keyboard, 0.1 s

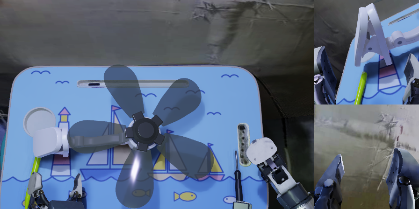R 204 974 235, -55 -1 84, -17 -98 -12, 59. L -218 1043 187, -3 -2 100, 87 49 3, 92. Camera 1148, 0 95 32, 100 0 0

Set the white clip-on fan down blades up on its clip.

-
